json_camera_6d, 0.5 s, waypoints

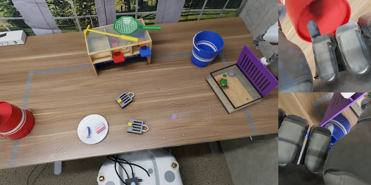R 469 -148 663, 33 32 89, 36 82 -43, 54, tips -63 -130 235, -59 -195 236, -23 -143 136, -2 -144 133, 17 -150 125. L -533 125 627, -17 47 86, -8 -88 47, 34, tips -79 142 219, -80 186 221, -45 148 126, -24 151 123, -4 157 116. Camera 772, -1 -47 -89
{"right": {"position": [0.469, -0.148, 0.663], "rotation": [0.872, -0.464, -0.155, 0.362, 0.825, -0.434], "gripper": 0.054, "thumb": [-0.063, -0.130, 0.235], "index": [-0.059, -0.195, 0.236], "middle": [-0.023, -0.143, 0.136], "ring": [-0.002, -0.144, 0.133], "little": [0.017, -0.150, 0.125]}, "left": {"position": [-0.533, 0.125, 0.627], "rotation": [-0.982, -0.006, -0.187, -0.084, -0.880, 0.467], "gripper": 0.034, "thumb": [-0.079, 0.142, 0.219], "index": [-0.080, 0.186, 0.221], "middle": [-0.045, 0.148, 0.126], "ring": [-0.024, 0.151, 0.123], "little": [-0.004, 0.157, 0.116]}}

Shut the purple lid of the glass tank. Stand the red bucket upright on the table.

{"right": {"position": [0.493, -0.137, 0.660], "rotation": [0.873, -0.461, -0.159, 0.357, 0.826, -0.436], "gripper": 0.056, "thumb": [-0.063, -0.130, 0.235], "index": [-0.059, -0.195, 0.236], "middle": [-0.023, -0.143, 0.136], "ring": [-0.002, -0.144, 0.133], "little": [0.017, -0.150, 0.125]}, "left": {"position": [-0.534, 0.125, 0.627], "rotation": [-0.982, -0.004, -0.187, -0.085, -0.880, 0.468], "gripper": 0.034, "thumb": [-0.080, 0.141, 0.220], "index": [-0.080, 0.187, 0.221], "middle": [-0.045, 0.148, 0.126], "ring": [-0.024, 0.151, 0.123], "little": [-0.004, 0.157, 0.116]}}
